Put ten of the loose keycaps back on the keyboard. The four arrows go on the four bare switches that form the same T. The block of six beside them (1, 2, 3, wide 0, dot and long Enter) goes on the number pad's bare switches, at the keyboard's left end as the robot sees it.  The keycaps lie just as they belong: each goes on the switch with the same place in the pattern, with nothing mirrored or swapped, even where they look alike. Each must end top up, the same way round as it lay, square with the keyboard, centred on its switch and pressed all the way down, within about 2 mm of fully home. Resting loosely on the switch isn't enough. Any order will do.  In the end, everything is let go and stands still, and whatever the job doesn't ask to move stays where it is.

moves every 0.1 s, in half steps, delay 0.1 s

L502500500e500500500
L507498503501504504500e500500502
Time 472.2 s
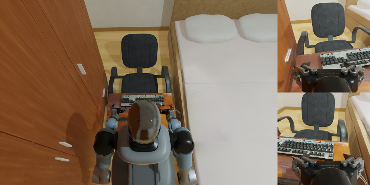C562 R555846399486560579599502516104e573791249 L453844403512557581599502485104e439793251

L513494504503510508500e501502504
L523492506506516509500e503504506
L530492507506518511500e503504508
L533494507504522515500e504506510
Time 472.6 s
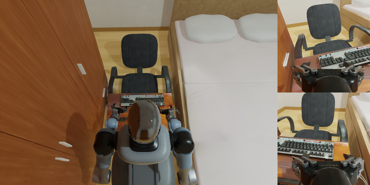C562 R555846399486560579599502516104e573791249 L456843404515556582597509477104e439794252

L541498504503526520500e504506512
L543502501503528522500e506506511
L546506497501532522500e506506511
L543514489500534526500e506508511
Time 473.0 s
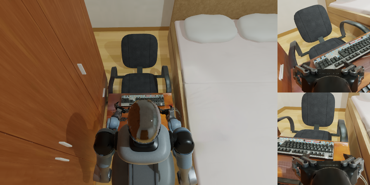C562 R555846399486560579599502516104e573791249 L465844404523557579586526456104e440795254

L540520486498534529500e506508513
L537530478494536529500e506508513
L526536474491536532500e506508515
L513542470490534536500e506508515
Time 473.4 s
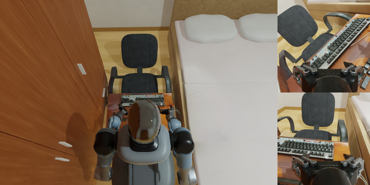C562 R555846399486560579599502516104e573791249 L471849400528565571567540438104e441796256

L505544467488532536500e506508515
L496546462483530535500e506508515
L482544460482526537500e506508515
L469540460482522537500e506506513
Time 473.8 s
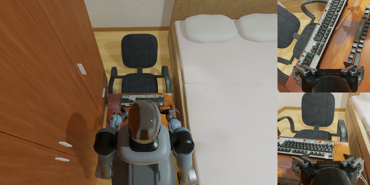C562 R555846399486560579599502516104e573791249 L470859392522579557539547421104e442798259

L463536461481520535500e506506513
L456530462481518535500e506506513
L452524465481514533500e506506511
L452516467482510529500e504504512
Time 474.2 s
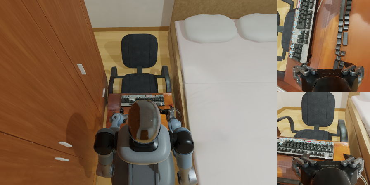C562 R555846399486560579599502516104e573791249 L460866383506590543515542410104e443799261

L453510471486508527500e504504510
L457506474487506522500e503502506
L466504479489504518500e503504508
L476500488492502513500e503502508
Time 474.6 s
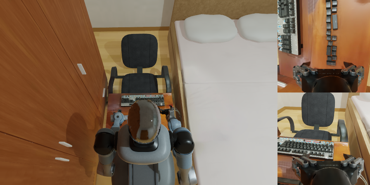C562 R555846399486560579599502516104e573791249 L450868377490594533503534406104e444799263

L489500492495502507500e503502504
Le500500502
hold
hold
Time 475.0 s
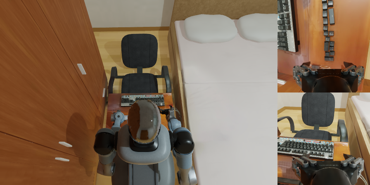C562 R555846399486560579599502516104e573791249 L447869375486594531501531405104e444800264

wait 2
L498508502496498499460
L496516503489496498460
L495520505488494498460e459508545
L495522505488494498466e445506547
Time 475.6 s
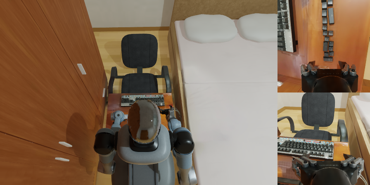C562 R555846399486560579599502516104e573791249 L448871375488596525504525403063e442801268

L488522504488496500478
L494520503488496498488
L496512503492496499500e462498530
L499510504e454494519
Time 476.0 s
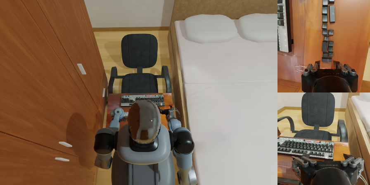C562 R555846399486560579599502516104e573791249 L446874376488598517507518402042e437802275

L494514501
L500512500
L498512500
L500512500e480496503
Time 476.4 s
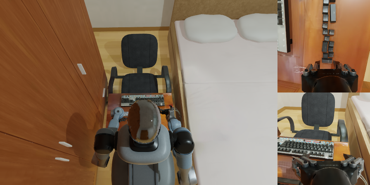C562 R555846399486560579599502516104e573791249 L446877376487598516507517402042e431801277

L500510500e476494504
L496506503
L498504502
L500506500
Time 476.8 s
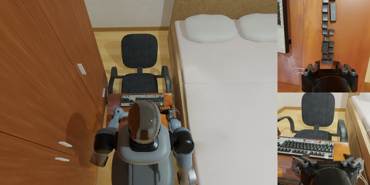C562 R555846399486560579599502516104e573791249 L446878376487598516507517402042e429801278

hold
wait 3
L500502500
L500504500
hold
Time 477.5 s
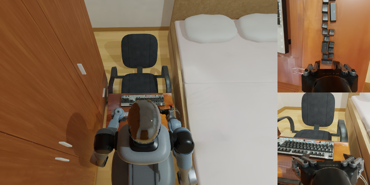C562 R555846399486560579599502516104e573791249 L446879376487598516507517402042e429801278

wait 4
L500500500
L500500500500500500487
L500500500500500500487
L500500500500500500490
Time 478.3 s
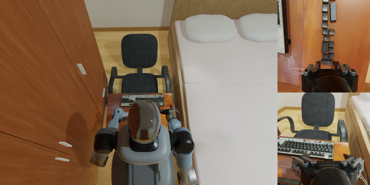C562 R555846399486560579599502516104e573791249 L446879376487598516507517402037e429801278

L500500500500500500495
L500500500500500500495
L500500500500500500495
L500484498504500499505
L500470498506500499500
L502448536512502500500
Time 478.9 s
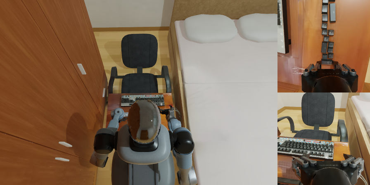C562 R555846399486560579599502516104e573791249 L446877376488598518507519402034e429801278

L506432574514504500500
L508438588512506500500
L507452580508504501500
L505464568506504499500
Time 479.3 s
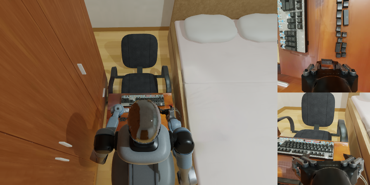C562 R555846399486560579599502516104e573791249 L447867388488596525505526404034e428801284

L505478544e486498541
L503488546e488498551
L501492559498502500500
L506486576498502500500
